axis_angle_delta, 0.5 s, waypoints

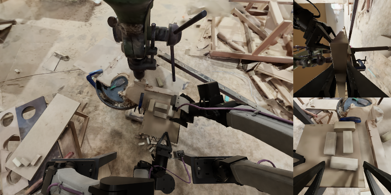R 244 -140 52, 15 65 -74, 97 -26 -4, 87. L 135 -97 27, 97 -25 -4, -4 2 -100, 18. Camera 107 -3 612, 35 -1 -94, -1 -100 1

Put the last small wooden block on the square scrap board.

right position: 0.3 -2.3 3.8; rotation: 0.10 0.11 0.99 12.4; gripper: 8.8
left gripper: 0.0
